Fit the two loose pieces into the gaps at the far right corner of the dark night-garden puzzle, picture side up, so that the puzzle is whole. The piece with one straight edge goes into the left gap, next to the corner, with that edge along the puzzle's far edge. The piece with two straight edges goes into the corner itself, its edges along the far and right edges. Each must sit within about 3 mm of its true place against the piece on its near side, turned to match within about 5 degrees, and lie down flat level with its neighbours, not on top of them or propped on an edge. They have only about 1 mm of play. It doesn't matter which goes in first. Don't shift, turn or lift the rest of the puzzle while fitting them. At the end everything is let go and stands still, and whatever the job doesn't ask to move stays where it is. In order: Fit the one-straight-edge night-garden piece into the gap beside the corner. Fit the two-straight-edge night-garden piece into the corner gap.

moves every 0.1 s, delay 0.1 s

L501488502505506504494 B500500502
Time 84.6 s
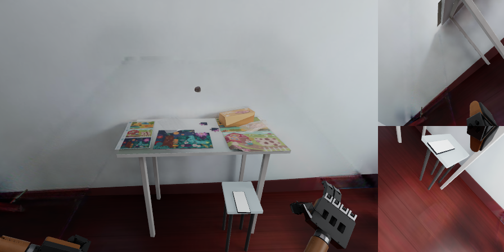C524 R628666394488571569401497485150e627637285 L374695374473537589596508526151e357641280 E500524

L502476504510511507494
L502474503511512508494
L502474503512512508495
L503474504512513508495
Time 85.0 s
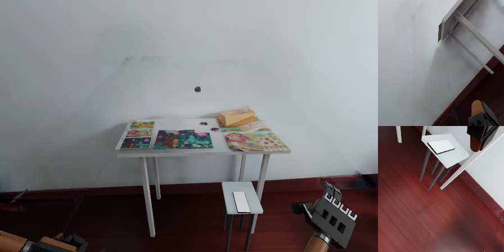C524 R628666394488571569401497485150e627637285 L375685376485522596598514512140e353641279 E500524

L502475504511513508495e479494498
L502475504511512508494e478494498
L503475504511512509495
L503475504512513509494
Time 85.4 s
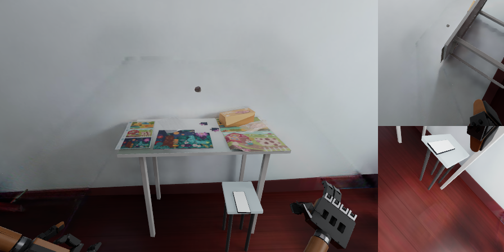C524 R628666394488571569401497485150e627637285 L376674378502503600597525497130e346638278 E500524

L502475504512513508495
L502476504511512508494
L502476505511512508495
L503476505512512508493
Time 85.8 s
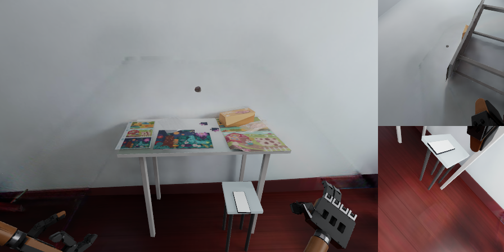C524 R628666394488571569401497485150e627637285 L377663380522487597591538484119e339636280 E500524

L503476505512512508495e478488505
L502476505511513509494e476486507
L503478504511513510495
L503477505511512509495
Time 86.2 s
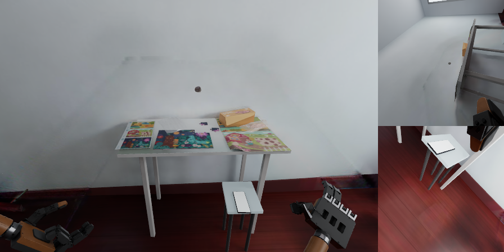C524 R628666394488571569401497485150e627637285 L379653382543474587581553476108e331631283 E500524

L503476505510512510500
L503476505511512510494
L503476506511512510495e479482510
L503477506511511510494e478480511
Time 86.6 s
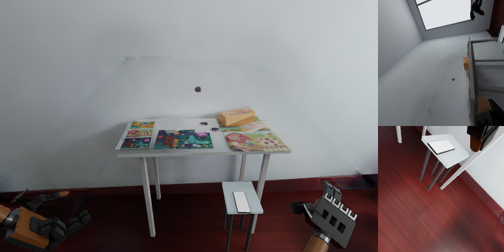C524 R628666394488571569401497485150e627637285 L380642384562468572568568472098e325626287 E500524

L503477504511512510495
L503477505510512510494
L503478506510512510500
L504478506511512510494
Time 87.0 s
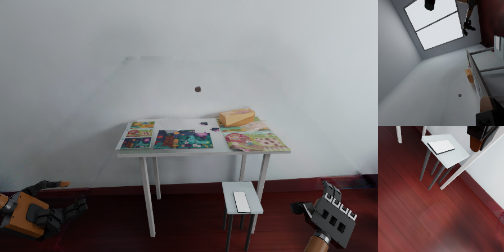C524 R628666394488571569401497485150e627637285 L382632386578468554551582473087e318618293 E500524

L504478506511512509495
L504479506511512509494
L504480507511512510500
L504482507511512510494
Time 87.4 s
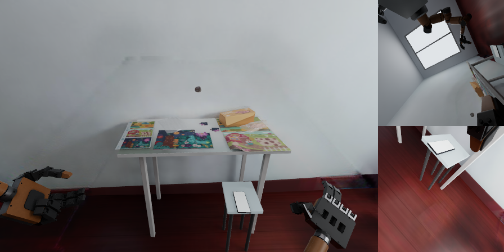C524 R628666394488571569401497485150e627637285 L384623388591473532534592480077e314612299 E500524

L504482508511512509495
L504483508510511511500
L505483508510510512500
L506483508510510512495
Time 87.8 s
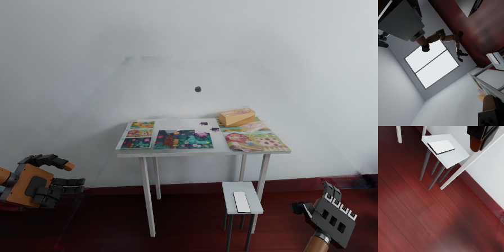C524 R628666394488571569401497485150e627637285 L386616392598485512516598491071e312605305 E500524

L506484509510510512495
L506484509510510513500
L507485509509510513500
L507485510510510512494e504485518
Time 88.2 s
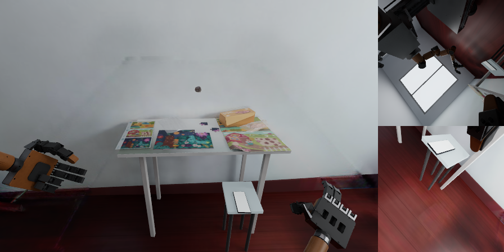C524 R628666394488571569401497485150e627637285 L388609395600503495497600505066e311597312 E500524

L507485510510510512494e505487516
L508485511510510512500
L508486511510510513500
L508488511509510513495
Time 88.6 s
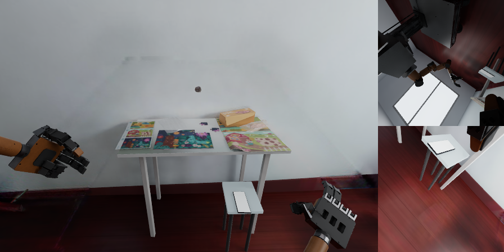C524 R628666394488571569401497485150e627637285 L391602400596523482481596522060e312589318 E500524

L508489511510511513495
L508491511510510512500e502480509
L508492511509510512500
L508492511509509513500
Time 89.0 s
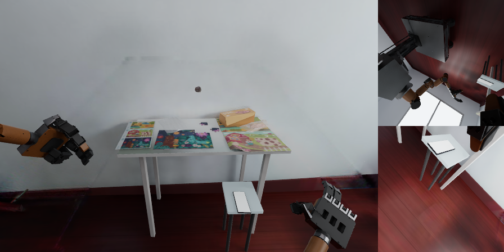C524 R628666394488571569401497485150e627637285 L395598404586544473469586540055e312579323 E500524

L507494510509508512500
L505497506506506508500
L505498507505504509500
L506497510507505513500
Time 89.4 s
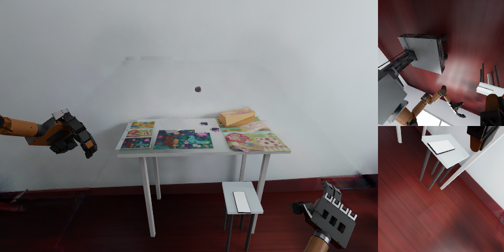C524 R628666394488571569401497485150e627637285 L398595408575560470461575553055e313569326 E500524

L505498507505504509500
L505498506505504509500
L507497509508506512500
L506498507506505510500
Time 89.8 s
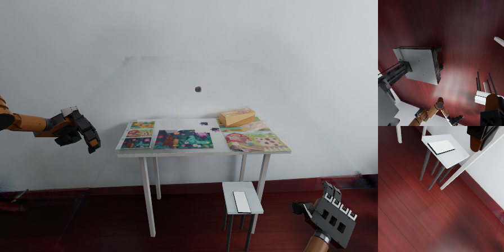C524 R628666394488571569401497485150e627637285 L400594412562573472454563563055e315558328 E500524

L505499507505504510500
L507498510507505512500e511484509
L506499508506504509500e509490507
L506499508505504509500
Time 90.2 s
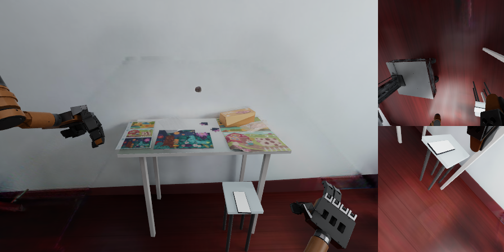C524 R628666394488571569401497485150e627637285 L403593416548584476450549572055e319550331 E500524

L507498510506505511500
L507499508506504510500
L506500507506504509500
L506499508505504509500
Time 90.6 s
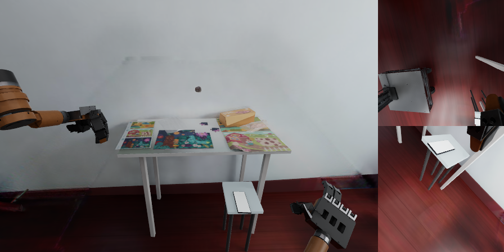C524 R628666394488571569401497485150e627637285 L406592419534592482449534579055e324544334 E500524

L505499507504504508500
L505500506504503506500
L504500505504502506500
L504500505504503506500
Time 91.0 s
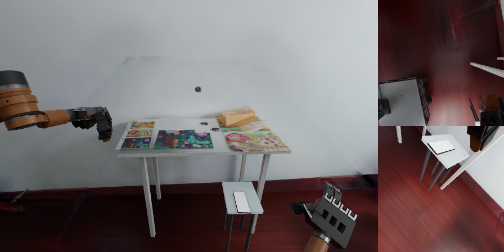C524 R628666394488571569401497485150e627637285 L408591422523596487450523583055e328540335 E500524

L504500505503503506500
L504500504503502505500
L504500504503502504500
L503501504502502504500
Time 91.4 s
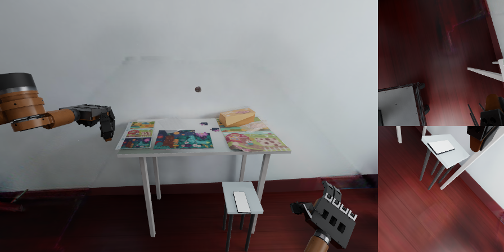C524 R628666394488571569401497485150e627637285 L410591424515598491451515586055e331538337 E500524

L502501502501501503500
L502500502501501503500
L502500503502501503500
L502501503502501503500
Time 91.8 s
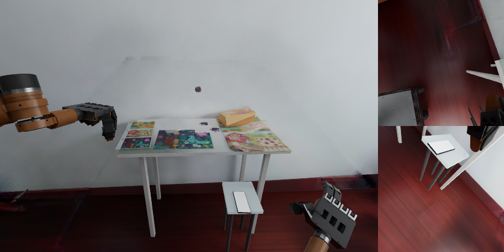C524 R628666394488571569401497485150e627637285 L411591426510599494452511587055e333537337 E500524

L502501502501502503500
L502500502501501502500
L501500502501501502500
L501501501501501502500
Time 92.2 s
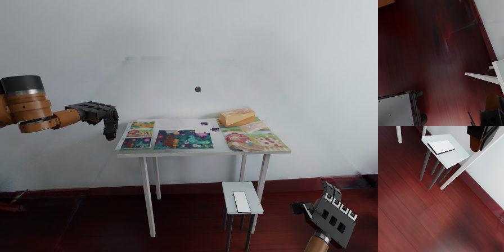C524 R628666394488571569401497485150e627637285 L411591427507600495453507588056e334536338 E500524

L501501501502501502500
L502501502
L502500502501501502500
L502500502
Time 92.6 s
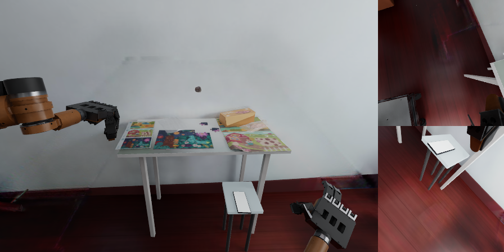C524 R628666394488571569401497485150e627637285 L412591427504600498455504589056e335536338 E500524

L502500501501501502500
L501501501
L501501502501501502500
L501501502
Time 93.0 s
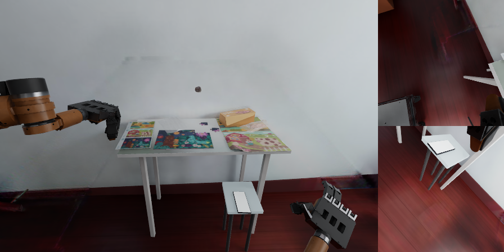C524 R628666394488571569401497485150e627637285 L412591428501600499456502590056e336535339 E500524

L501501501
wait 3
B505500494
B510500489
B515500484
